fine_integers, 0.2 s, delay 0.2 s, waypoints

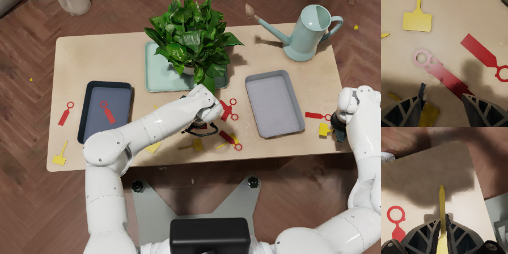R 419 -500 65, -4 -13 -99, -96 27 0, 5. L 448 17 72, 10 10 -99, 69 -72 -1, 41. Camera 74 30 1177, 31 0 -95, -1 -100 0
41891,-50045,6505,18334,-24072,1266,478,44804,1732,7189,-28542,-11459,-1993,4121

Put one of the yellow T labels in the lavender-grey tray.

43330,-45978,7502,19568,-23224,1322,0,43977,-3802,7288,-28663,-11173,-1993,4117
